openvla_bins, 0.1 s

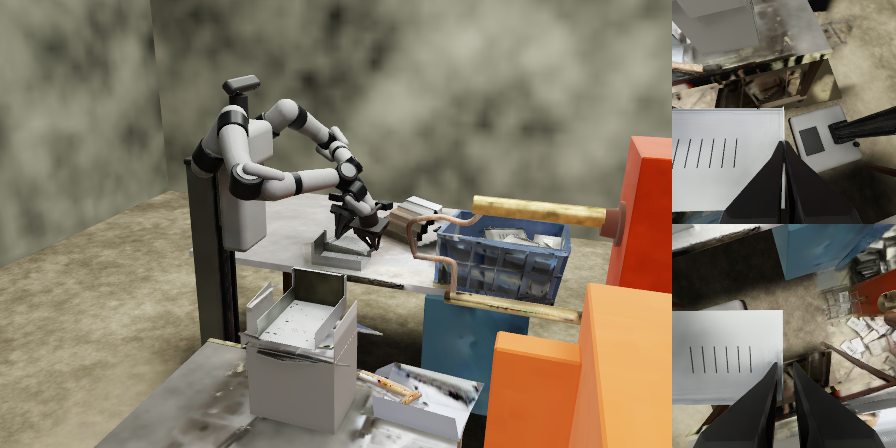R 115 66 1773, 20 79 58, 81 19 -55, 14. L 6 36 1861, -40 88 -27, -82 -20 54, 2. Camera 938, 0 -94 -34

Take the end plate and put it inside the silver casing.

128 128 128 128 128 128 0 128 128 128 128 128 128 0
